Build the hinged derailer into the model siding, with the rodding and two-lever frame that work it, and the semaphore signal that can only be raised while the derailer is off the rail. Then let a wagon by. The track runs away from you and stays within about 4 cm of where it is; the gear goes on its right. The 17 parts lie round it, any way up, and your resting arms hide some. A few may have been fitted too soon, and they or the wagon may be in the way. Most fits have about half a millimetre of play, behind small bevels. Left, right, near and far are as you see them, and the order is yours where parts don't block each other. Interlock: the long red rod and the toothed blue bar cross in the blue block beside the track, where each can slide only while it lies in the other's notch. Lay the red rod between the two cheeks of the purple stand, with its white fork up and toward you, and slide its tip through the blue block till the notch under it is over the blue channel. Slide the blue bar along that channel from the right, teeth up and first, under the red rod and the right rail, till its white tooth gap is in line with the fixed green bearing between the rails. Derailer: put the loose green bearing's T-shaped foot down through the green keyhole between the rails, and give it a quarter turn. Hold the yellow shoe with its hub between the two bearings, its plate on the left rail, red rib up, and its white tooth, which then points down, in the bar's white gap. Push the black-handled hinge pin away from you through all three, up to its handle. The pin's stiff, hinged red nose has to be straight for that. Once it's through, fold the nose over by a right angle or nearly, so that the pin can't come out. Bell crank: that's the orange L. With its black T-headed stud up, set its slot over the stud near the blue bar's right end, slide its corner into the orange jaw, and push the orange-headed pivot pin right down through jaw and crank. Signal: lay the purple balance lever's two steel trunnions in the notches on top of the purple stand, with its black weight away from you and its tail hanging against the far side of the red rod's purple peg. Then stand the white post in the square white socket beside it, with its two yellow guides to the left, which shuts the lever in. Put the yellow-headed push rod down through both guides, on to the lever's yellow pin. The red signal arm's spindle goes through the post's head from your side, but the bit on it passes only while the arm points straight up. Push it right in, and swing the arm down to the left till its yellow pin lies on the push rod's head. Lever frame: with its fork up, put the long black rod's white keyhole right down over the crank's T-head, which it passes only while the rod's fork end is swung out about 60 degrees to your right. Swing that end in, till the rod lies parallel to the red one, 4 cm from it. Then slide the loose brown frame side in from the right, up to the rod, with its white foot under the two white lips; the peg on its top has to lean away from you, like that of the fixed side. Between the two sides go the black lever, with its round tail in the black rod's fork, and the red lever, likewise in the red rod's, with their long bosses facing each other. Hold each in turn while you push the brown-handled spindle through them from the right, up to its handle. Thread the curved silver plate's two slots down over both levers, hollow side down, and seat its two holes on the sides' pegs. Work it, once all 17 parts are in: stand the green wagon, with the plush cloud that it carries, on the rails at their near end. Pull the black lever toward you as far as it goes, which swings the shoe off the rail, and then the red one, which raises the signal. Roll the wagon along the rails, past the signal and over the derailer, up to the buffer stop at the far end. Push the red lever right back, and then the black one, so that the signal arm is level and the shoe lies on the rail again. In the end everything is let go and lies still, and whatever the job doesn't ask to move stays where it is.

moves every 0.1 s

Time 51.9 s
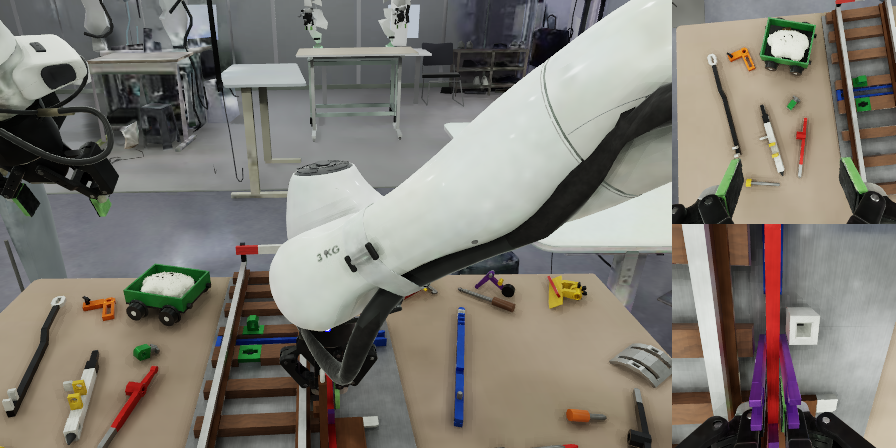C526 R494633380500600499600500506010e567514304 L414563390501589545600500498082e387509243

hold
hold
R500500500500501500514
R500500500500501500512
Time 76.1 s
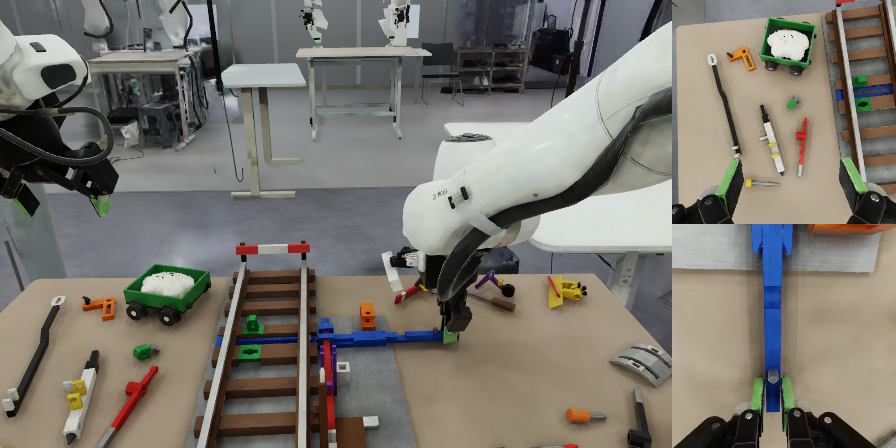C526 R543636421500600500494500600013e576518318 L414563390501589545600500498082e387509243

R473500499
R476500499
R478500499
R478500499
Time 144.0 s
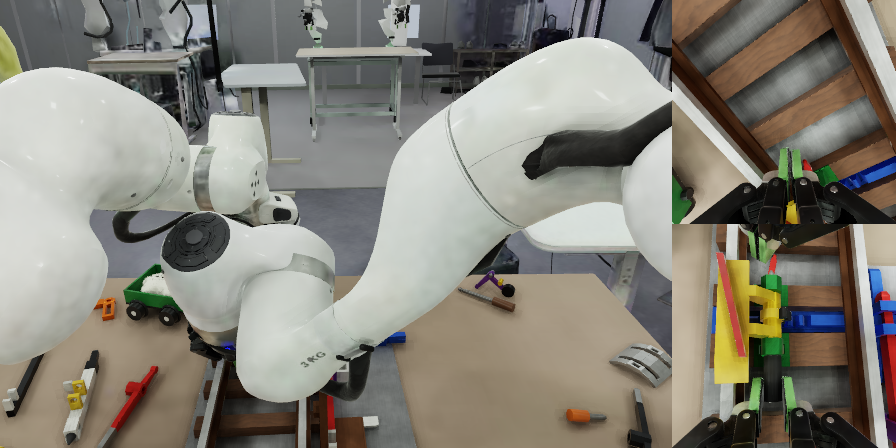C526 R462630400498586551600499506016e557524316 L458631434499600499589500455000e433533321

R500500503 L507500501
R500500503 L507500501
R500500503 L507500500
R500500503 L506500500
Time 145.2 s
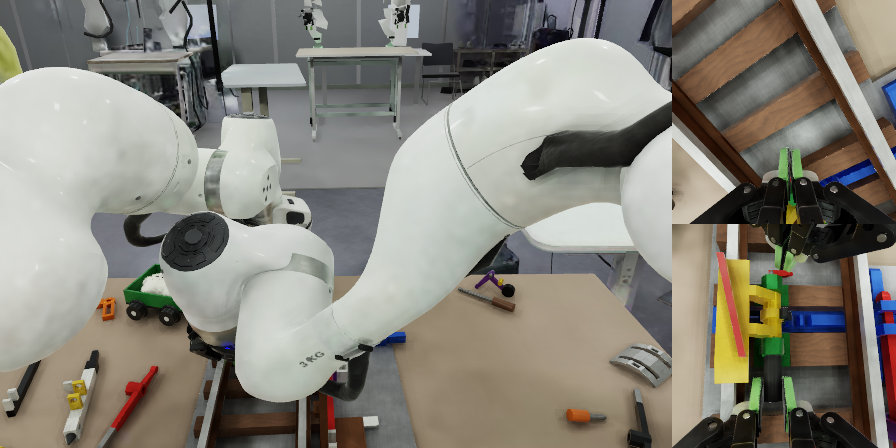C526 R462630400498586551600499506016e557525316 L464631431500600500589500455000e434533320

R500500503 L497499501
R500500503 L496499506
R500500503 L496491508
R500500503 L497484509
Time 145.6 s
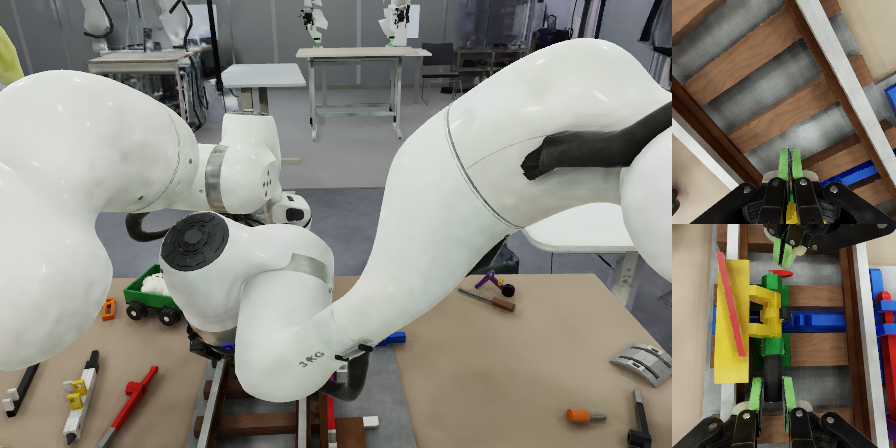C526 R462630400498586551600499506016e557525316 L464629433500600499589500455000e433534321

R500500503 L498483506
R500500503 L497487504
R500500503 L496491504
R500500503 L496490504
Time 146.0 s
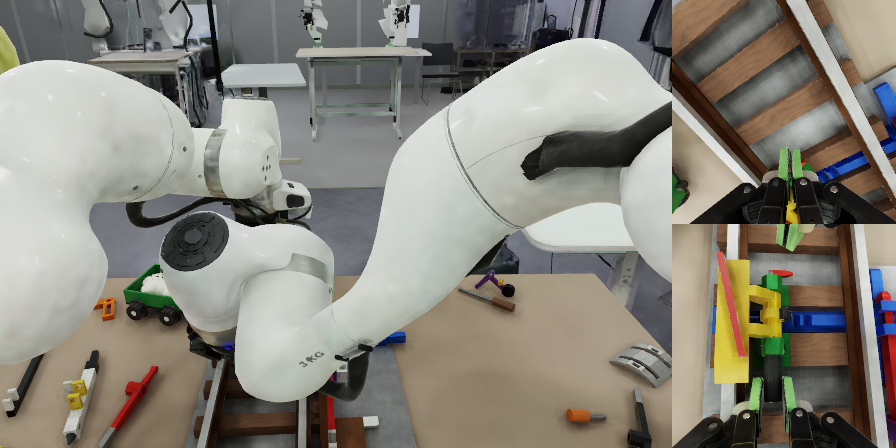C526 R462630400498586551600499506016e557525316 L464624433500600499589499455000e432533322

R500500503 L496490503
R500500503 L496491503
R500500503 L496492503
R500500503 L496491504
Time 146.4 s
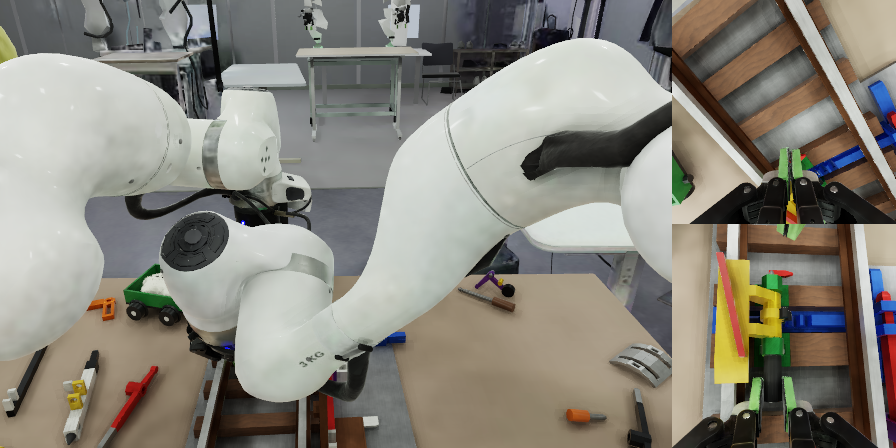C526 R462630400498586551600499506016e557525316 L464621434500600499589499455000e432533321

R500500503 L496494503
R500500503 L496496503
R500500503 L496499502
R500500503 L497499502
R500500503 L497499502
R500500503 L497499502
R500500503 L496499503
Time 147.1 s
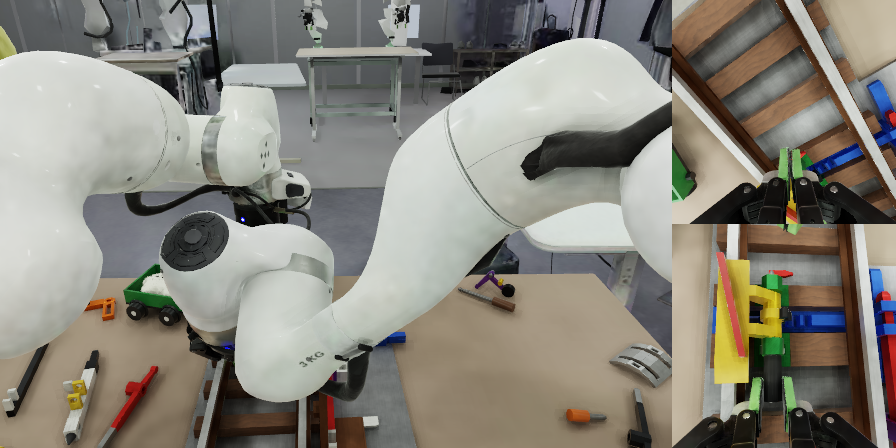C526 R462630400498586551600499506016e557525316 L464620434500600499589500455000e431533322

R500500503 L496499503
R500500503 L497499502
R500500503 L498499502
R500500503 L498499502
R500500503 L498499502
R500500503 L498499502
R500500503 L498499502
R500500503
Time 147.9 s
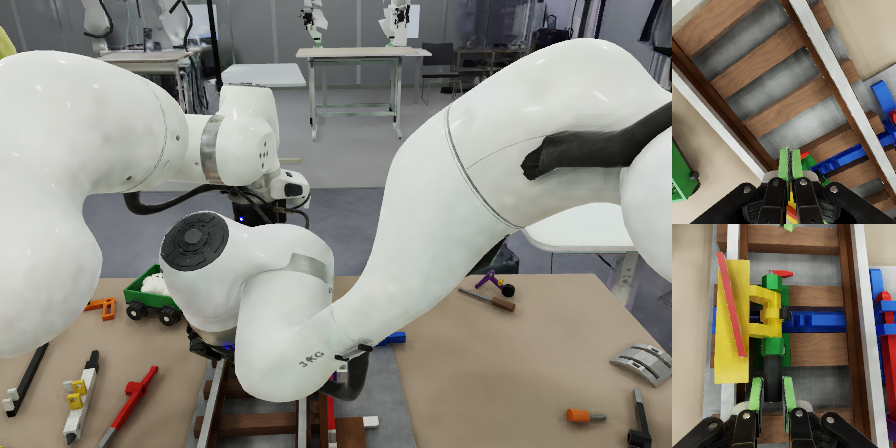C526 R462630400498586551600499506016e557525316 L463620434500600499589500455000e431533322

R500500503
R500500503
R500500503
R500500501 L493494504
R500500500 L486488507
R500500500500500500514 L482483509
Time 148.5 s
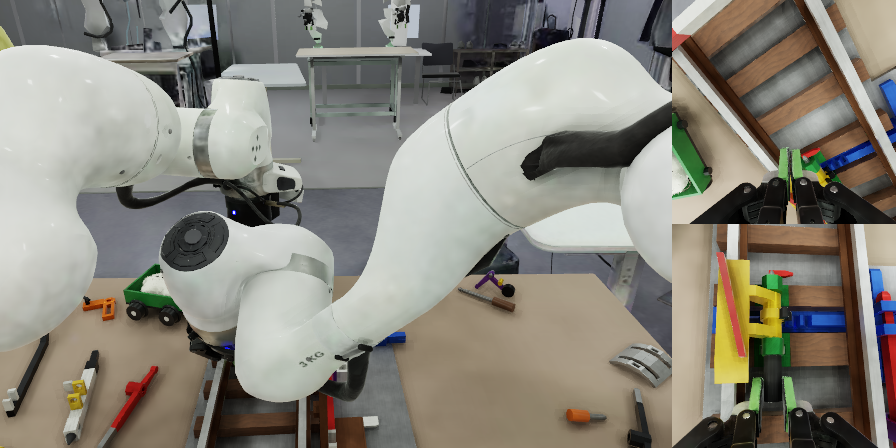C526 R462630400498586551600499506016e557525316 L459617437500600500589500455000e430532322

R500500500500500500505 L483484508
R501500500500500500505 L485486509
R500501497 L485487508
R499501496 L491492505
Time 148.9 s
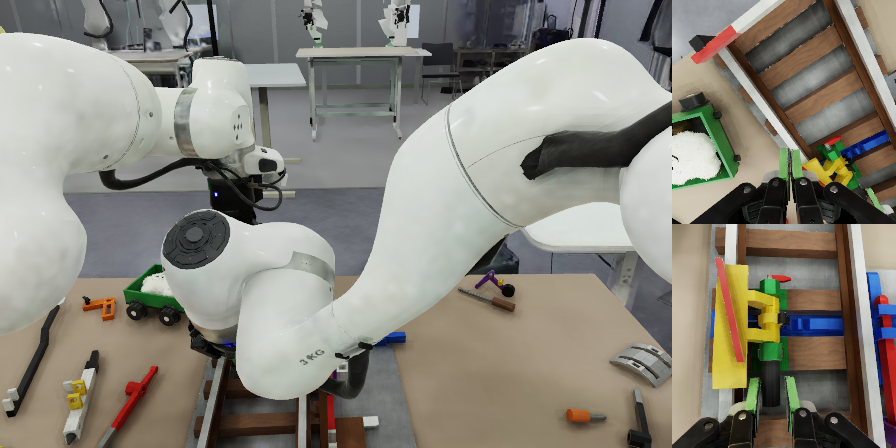C526 R462630401498586551600499506020e557524316 L452611440500600500589500455000e427531324

R499495492 L498497501
R499490490 L502501499
R500488488
R502494491
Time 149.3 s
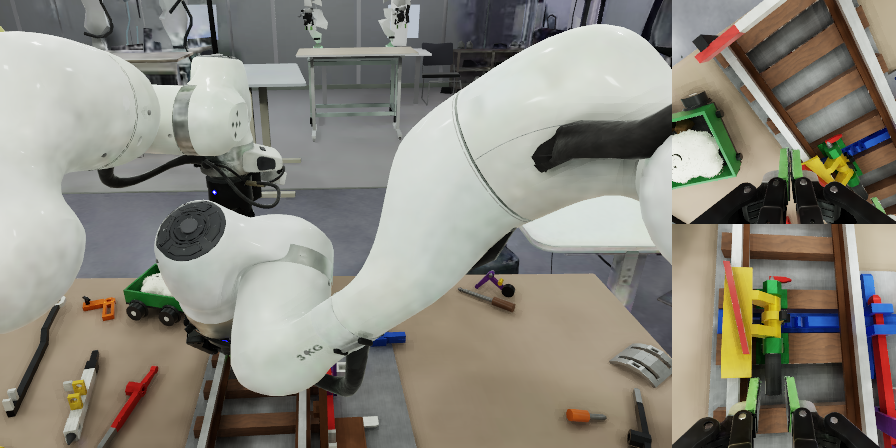C526 R462626399498586552600499506020e558523314 L452611440500600500589500455000e427531324

R501497492
R501497492
R500493491
R501494491
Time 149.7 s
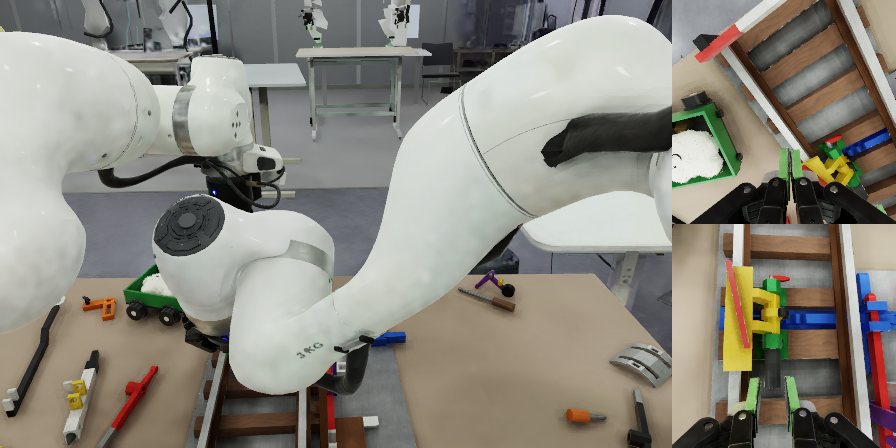C526 R462624397498586552600499506020e559522313 L452611440500600499589500455000e427531325

R501495492
R501496492
R501498493
R501500494
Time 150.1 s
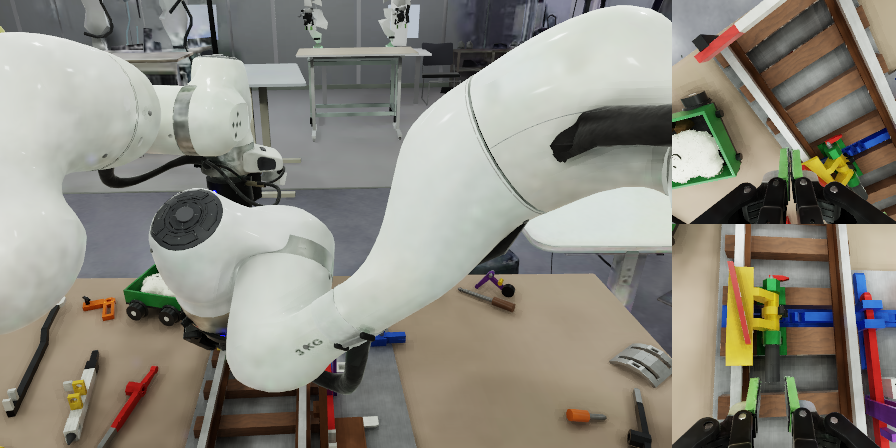C526 R462622396498586551600499506020e559521312 L452611440500600499589500455000e427532325

R500501496
R500501496
R500500497
R500500497
R500500497
R500500497
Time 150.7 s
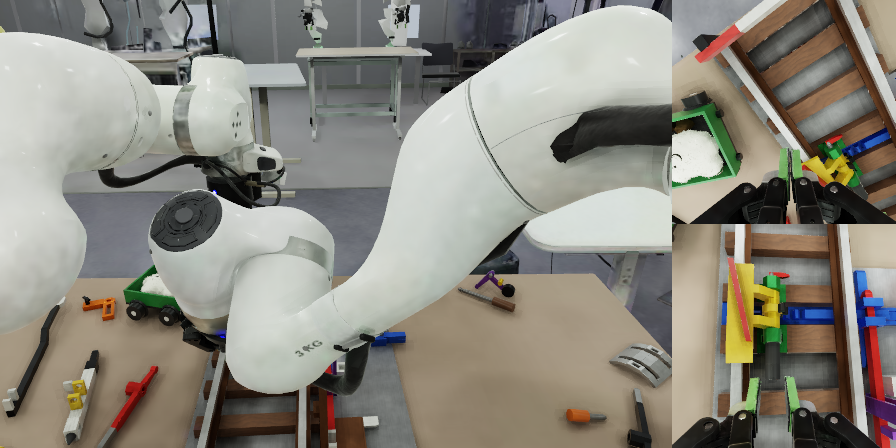C526 R462622395498586551600499506020e559521312 L452611440500600499589500455000e427532325

hold
hold
hold
hold
R509490499499500501500 L488501501500503500533
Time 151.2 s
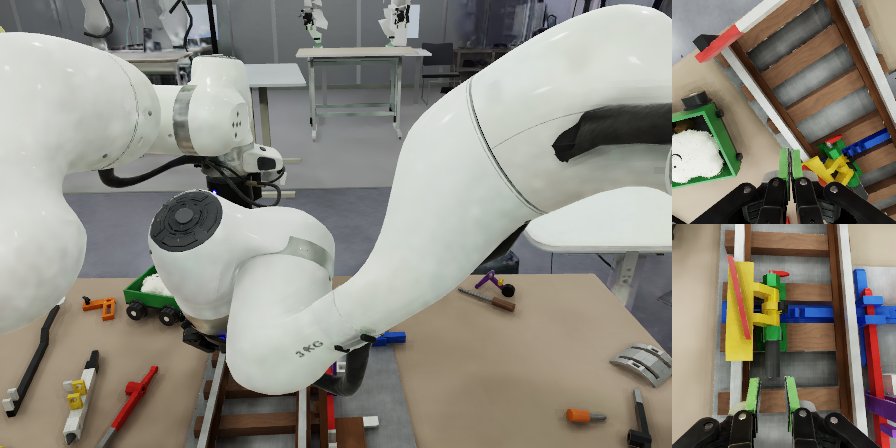C526 R462622395498586551600499506020e561520311 L452611440499600499589500454001e426531325

R517479499499500502500 L476502503500507500533
R527476498498499503500 L466503503500509499532
R530484495497499503500 L466503502500509499523
R531490495497499504500 L468504502500509500515
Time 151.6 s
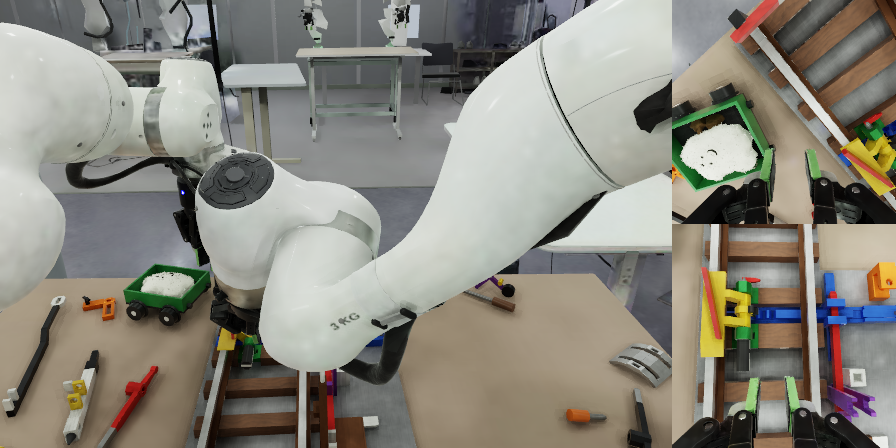C526 R473614394494587548600503506020e568513304 L438612441499600499583500444030e422529325

R531487497497500504500 L468504503500510500507
R532486496497500504500 L467504503501510500500
R531488495497499504500 L466503502501509500500
R531489496497499504500 L467504502500509500500
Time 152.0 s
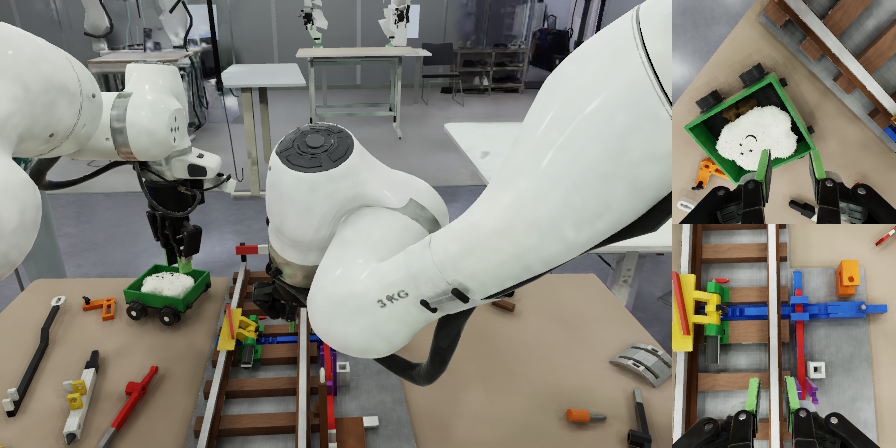C526 R487608393490589545599509505020e576508294 L423613443499600499574501433034e417527326

R532490496497499504500 L468504503500510499500
R532489497497499504500 L467504504500510499500
R532489496497500504500 L467503502500510500500
R532489496497500504500 L468503502500509500500
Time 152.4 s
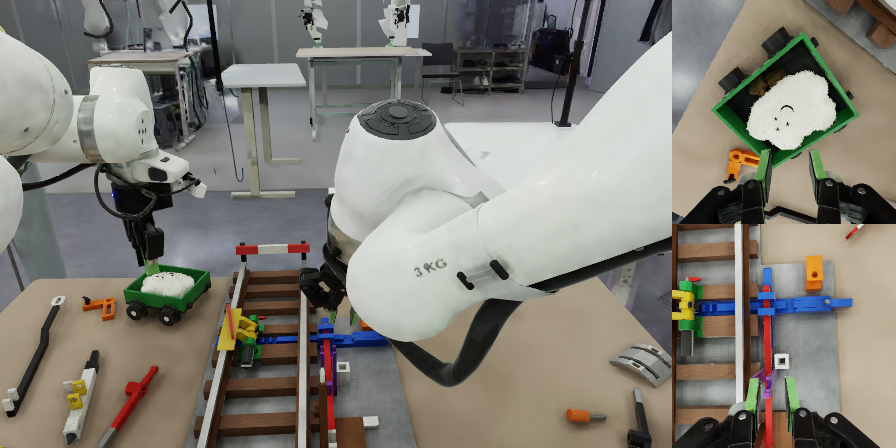C526 R500604392485590541599514504020e582506283 L409615444499600499563500423034e413526328

R531488496497499504500 L469504503500509500500
R532490496497499504500 L467507503500510499500
R531489497497499504500 L468508503500510500500
R531489496497499504500 L469510503500509500500
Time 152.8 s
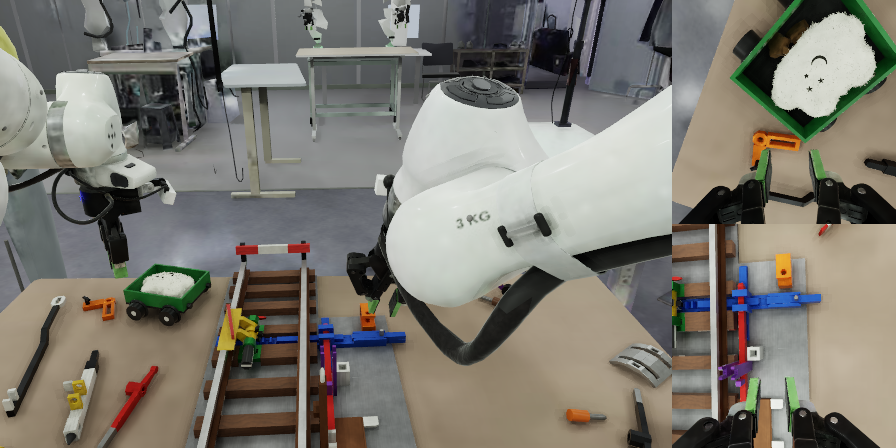C526 R514599391480591537598520504020e588505274 L394617445498600498552499415034e408526330

R531488496497500504500 L470511503500509500500
R532489496497500504500 L469513504501509500500
R531489496497499504500 L470515504501509499500
R531489497497499505500 L473516503500508499500
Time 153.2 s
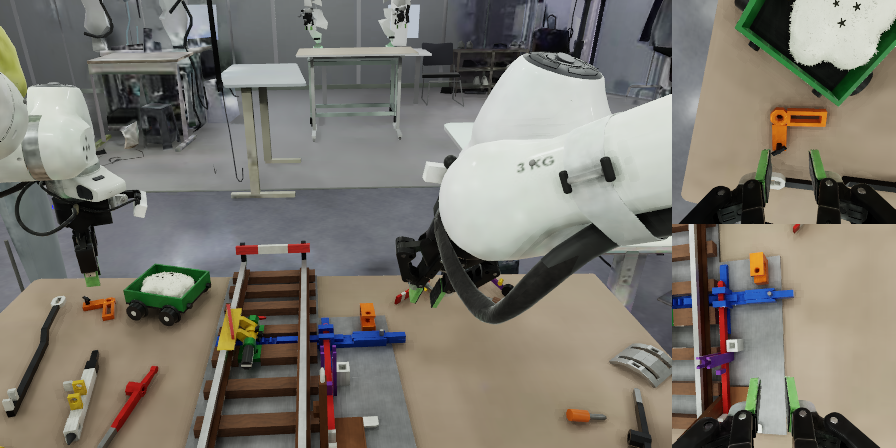C526 R528595390475591533597525503020e594505266 L381623446498600498541499409034e404528332

R531489496497499504500 L474516504500508500500
R531489496497499504500 L486509504501505500500
R531489496497500504500 L499502502
R532488497497500504500 L505498500
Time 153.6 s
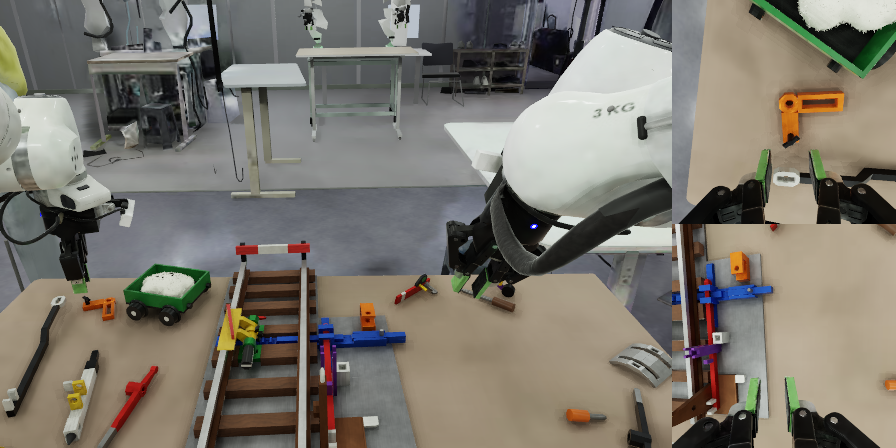C526 R542590388470591529595531501020e599506260 L376626448498600499535500406034e402530335

R532489497497499504500 L502499499
R532489497497499504500
R532488498497500504500
R517492499
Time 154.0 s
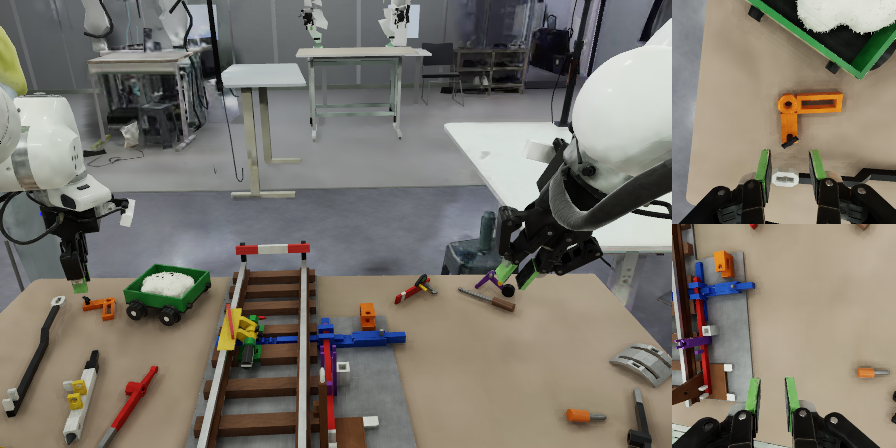C526 R555586387466590525593536500020e603508256 L376626447498600499535499407034e402529334

R514493499499499502500
R515495499499499502500
R522493499498500502500
R513494499
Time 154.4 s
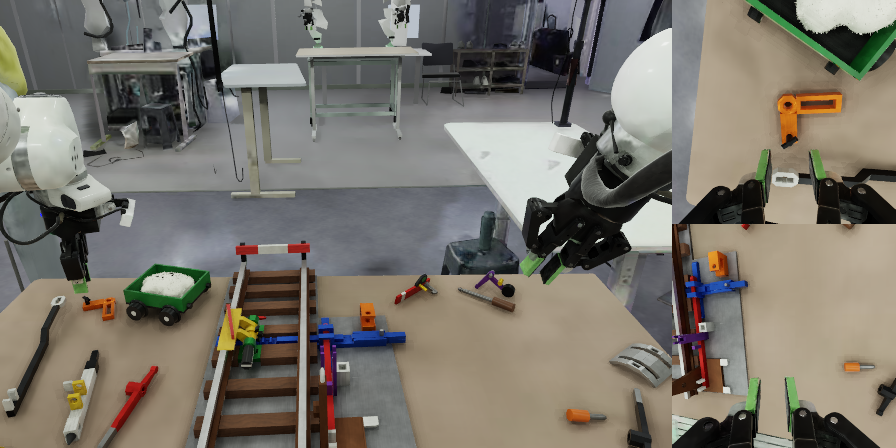C526 R562583386463590523592538499020e605508254 L376626447498600499535500406034e402529334

R507496500499499501500
R509497501
R512496501499500501500
R508496500
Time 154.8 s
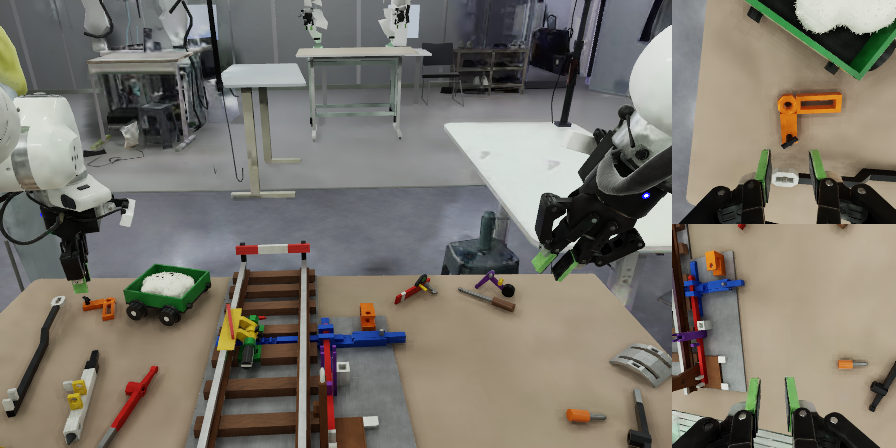C526 R565582386462590522592539499020e605508254 L376626447498600499535500406034e402529334

R506497499499500501500
R507497500
R509496500
R507496500500499501500
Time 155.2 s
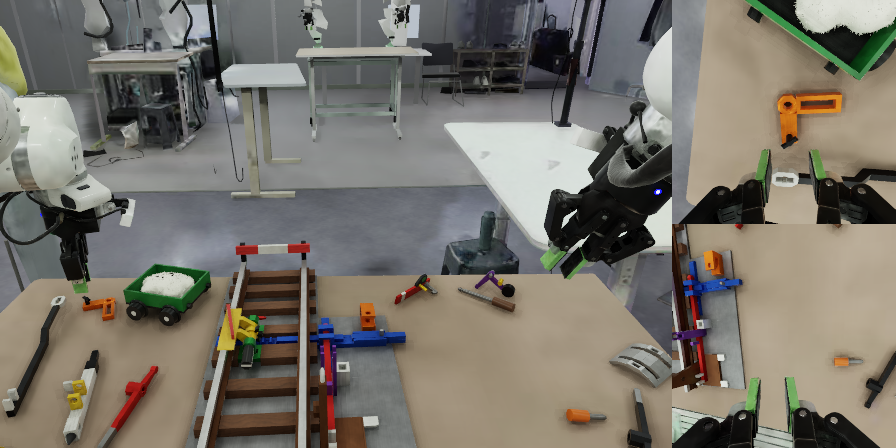C526 R568581386461590522592540498020e605509254 L376626447498600499535500406034e402529334

R504498500
R502499501
hold
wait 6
L500509500
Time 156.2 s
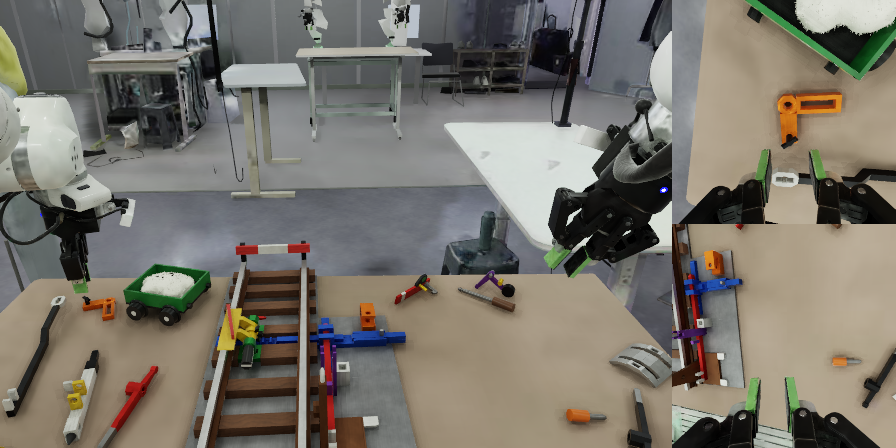C526 R568581386461589521591540499020e606509254 L376626447498600499535500406034e402529334

L500517501500500499500
L500518502
L500513502
L501508501
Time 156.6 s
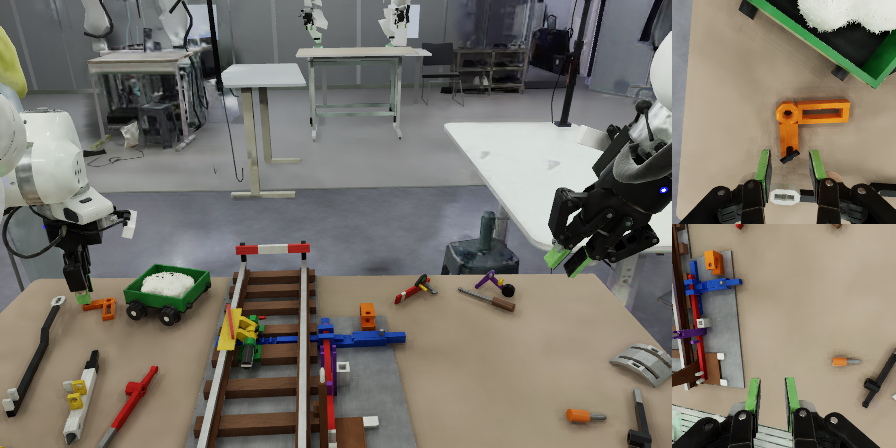C526 R568581386461589521591541499020e606509254 L376632447499600499535499406034e402531336

L501509501
L500509501
L500507501
L500506501
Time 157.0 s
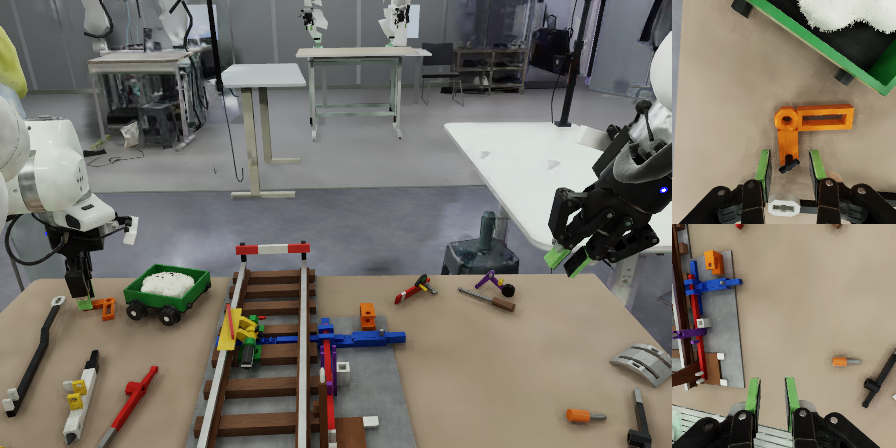C526 R568581386461589521591541499020e606509254 L376635447499600499535499406034e402532336

L500507501
L500508502
L500504502
hold
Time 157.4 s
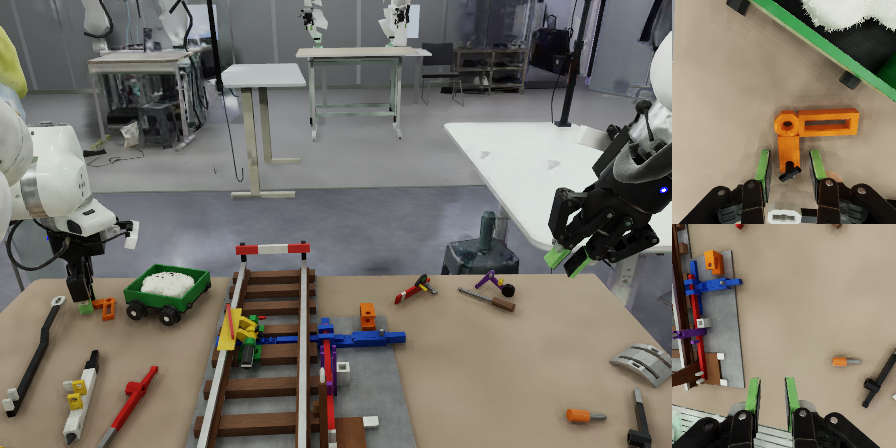C526 R568581386461589521591541499020e606509254 L376637447499600499535499406034e402532337

L500500501501500499466
L500500500501500499466
L500500500500500499468
L501500500500500500477
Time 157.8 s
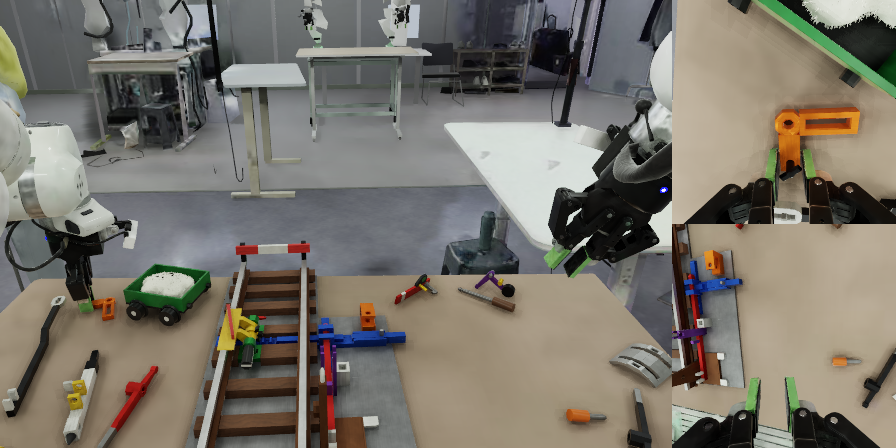C526 R568581386461589521591541499020e606509254 L376637447500600500535500406019e402532337

L501500501500500500480
L500500501500500500480
L500500500500500500480
hold
L500487500
L501474500
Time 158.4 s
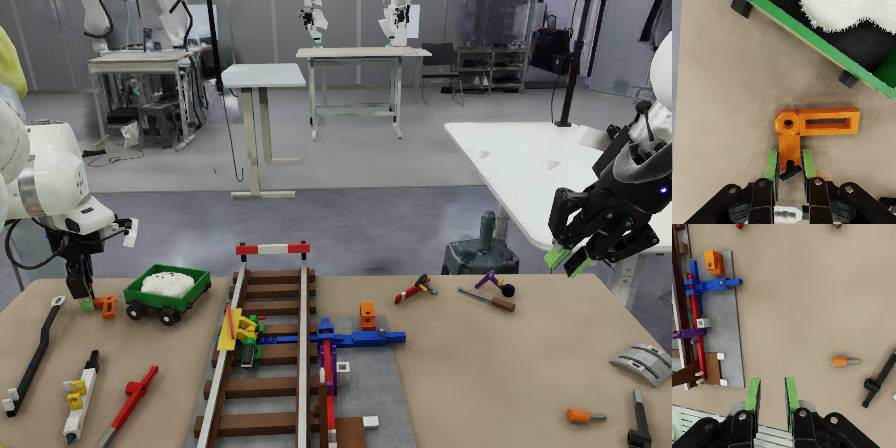C526 R568581386461589521591541499020e606509254 L376634448500600500535501406019e402531336

L508457497499499500490
L514452495
L522464494499498501490
L526478493500497501490
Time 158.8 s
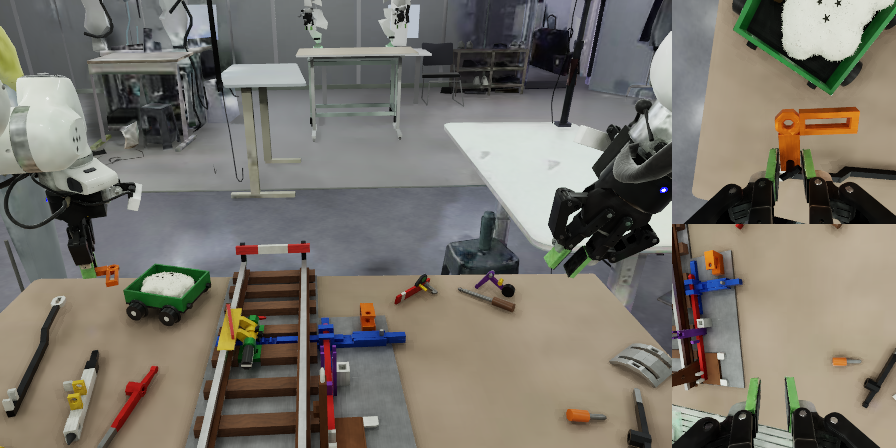C526 R568581386461589521591541499020e606509254 L383618446500600500537500407019e402525330

L529491492500497500490
L531492492500497500490
L530494491500496500490
L531497491500496501490
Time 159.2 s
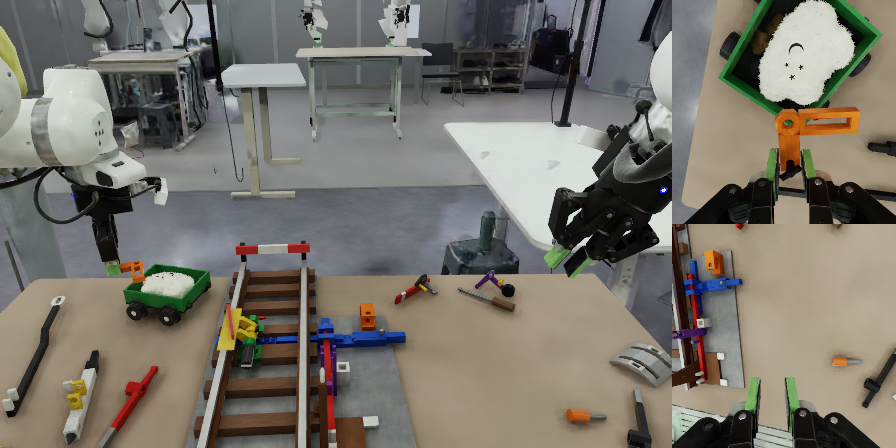C526 R568581386461589521591541499020e606509254 L397615443500600500541500409019e405522326

L532500491500497500490
L531500492500497500490
L531500492500497500490
L531499492500497501490
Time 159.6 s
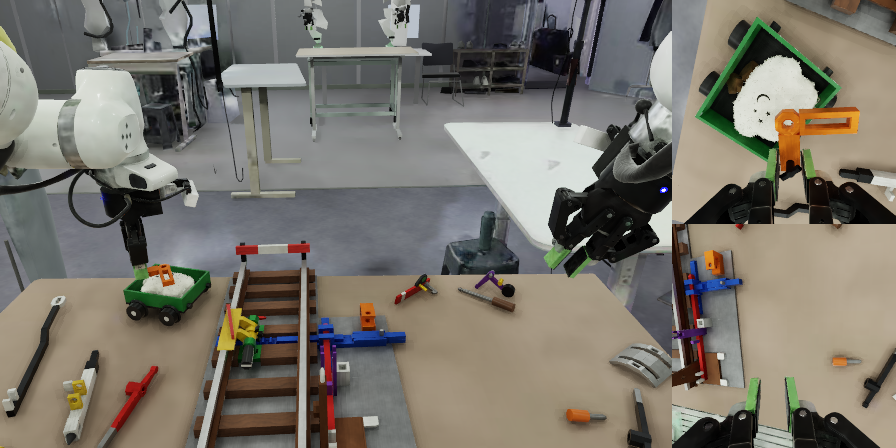C526 R568581386461589521591541499020e606509254 L411615439500600500544500410019e408520323

L532500492500497500490
L531500492500497500490
L531500492500497500490
L532500492500497501490
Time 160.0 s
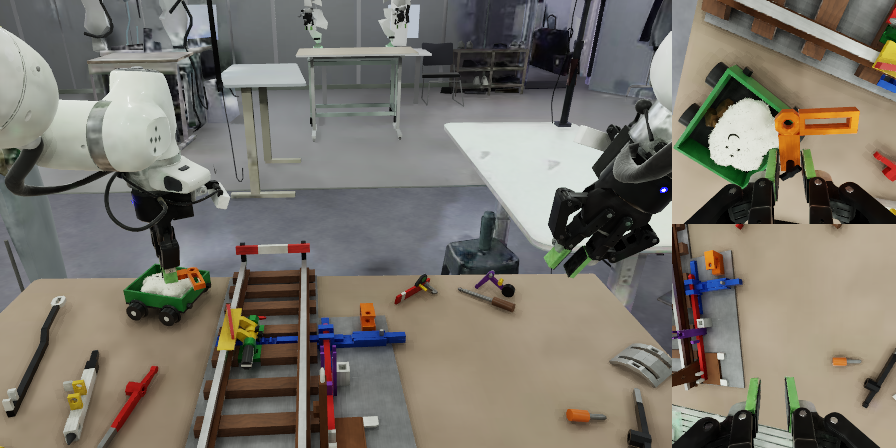C526 R568581386461589521591541499020e606509254 L424615436500600500548500412019e411520320

L532501492500497501490
L531502492500496500490
L531501493500496500490
L531501493500497500490
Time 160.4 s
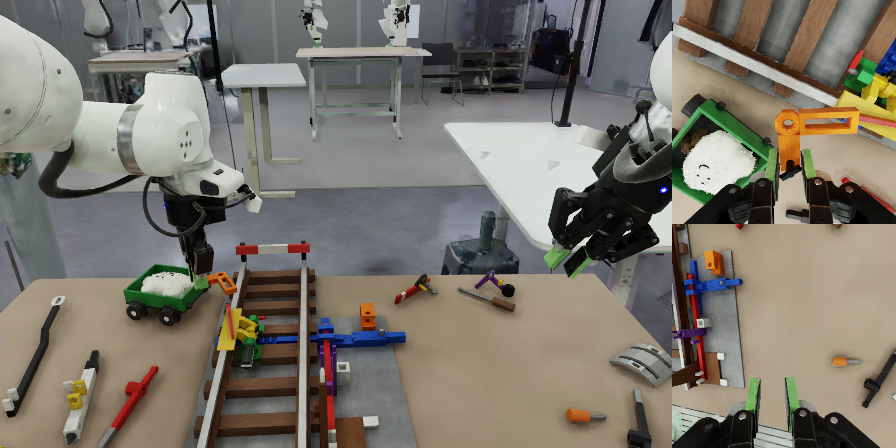C526 R568581386461589521591541499020e606509254 L438615432500600500552500414019e414520319

L532501493500497500490
L532502493500497501490
L531502494500497501490
L532502493500497501490
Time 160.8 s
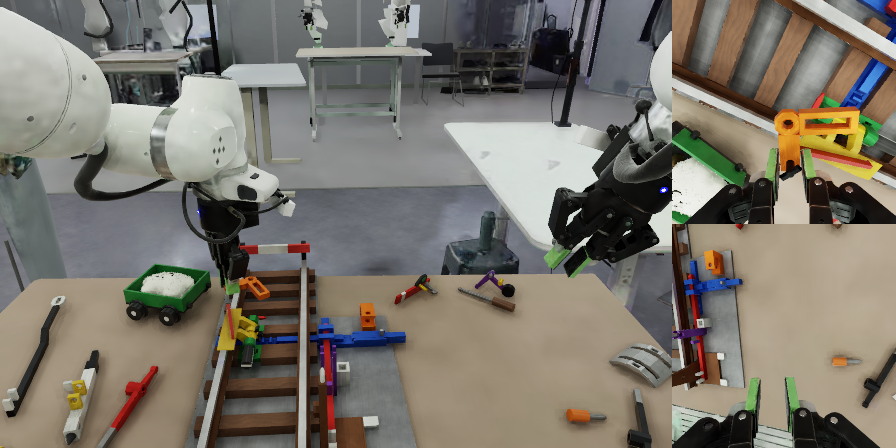C526 R568581386461589521591541499020e606509254 L452616429499600500555501416019e418521318

L531502493500497500490
L531503493500497500490
L532503493500496500490
L532504494499496500490
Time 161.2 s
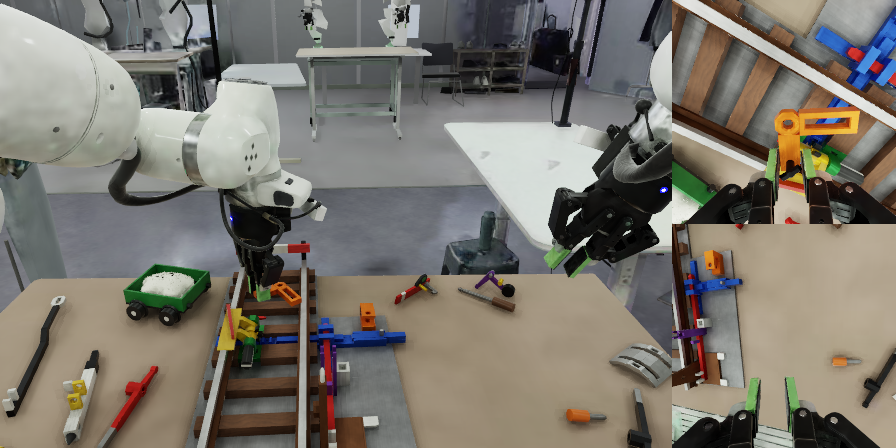C526 R568581386461589521591541499020e606509254 L466617425500600501559501419019e422523317

L533503493499497500490
L532503494500497501490
L533503493500497501490
L532503492500497501490
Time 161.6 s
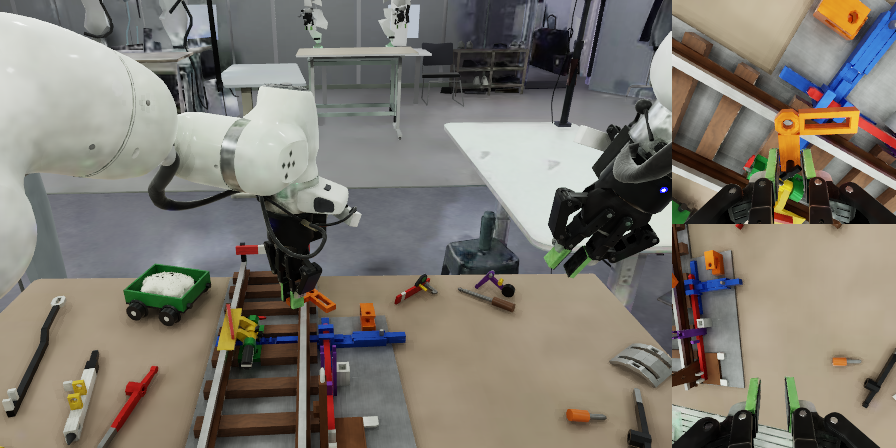C526 R568581386461589521591541499020e606509254 L480619422499600501562501421019e427526318

L531503493499497500490
L532503493500497500490
L533504493500496500490
L532505493500497500490
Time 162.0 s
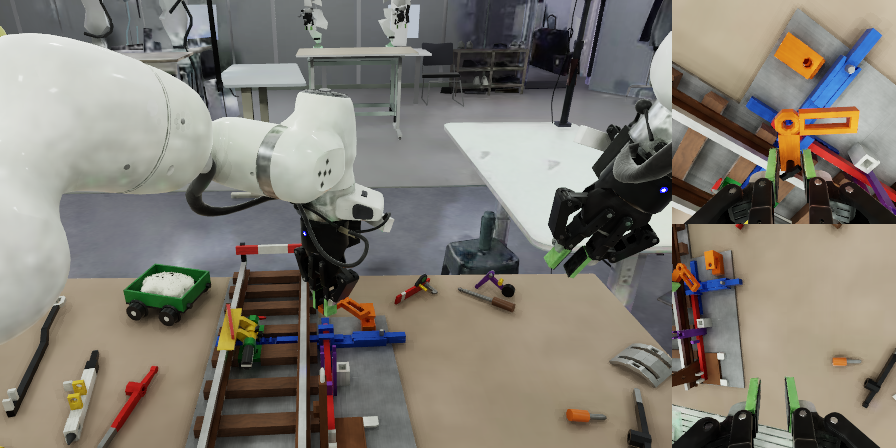C526 R568581386461589521591541499020e606509254 L493620419499600501565501424019e432530319

L518503497
L515502498499498500490
L516502497
L520504495499498501490
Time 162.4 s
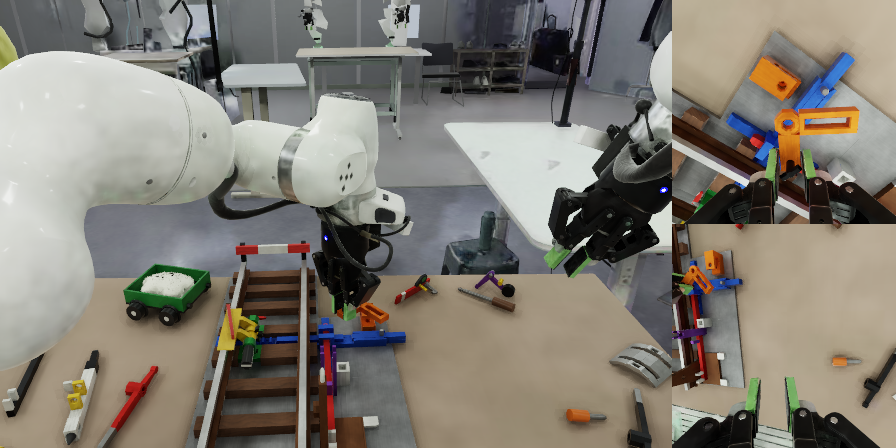C526 R568581386461589521591541499020e606509254 L501622417499600500567501425019e435534320

L513504497
L506505500
L504507500
L504509499
